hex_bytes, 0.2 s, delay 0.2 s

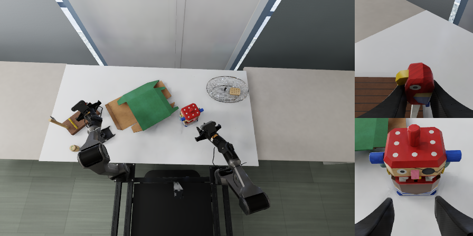R 172 935 263, -39 65 66, 87 2 50, 45. L -536 942 394, -58 50 64, 72 -5 69, 26. Camera 1108, 3 95 32, 100 -3 0

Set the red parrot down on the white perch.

8008008008008008008DA7E37FC818800800800DAA
